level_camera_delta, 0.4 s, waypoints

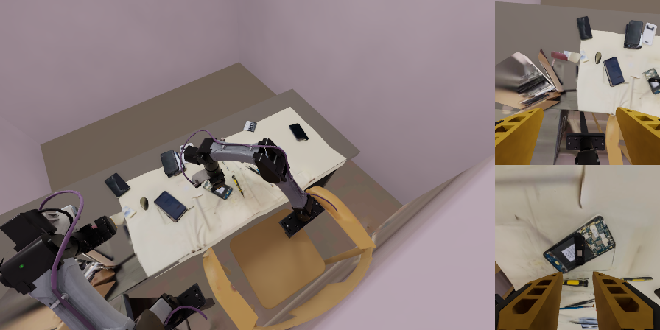R -140 862 443, 3 100 -1, -47 2 88, 35. L -453 629 141, -27 88 38, 80 -1 59, 93. Camera 939, 0 85 52, 100 0 0

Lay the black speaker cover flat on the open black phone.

R498493501500500502501 L500500500
